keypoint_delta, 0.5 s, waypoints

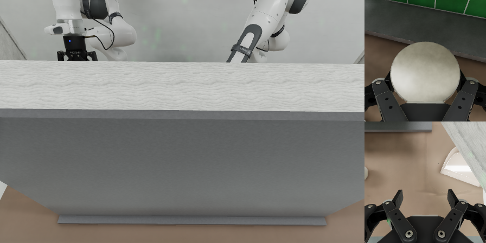R -411 606 684, 0 88 -47, -100 0 0, 87. L 181 793 447, 22 60 -77, -96 0 -28, 78. Camera 879, 1 80 60, 100 -1 0

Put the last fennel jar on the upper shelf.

R500500500504500500495500500 L533304473537500511458500487
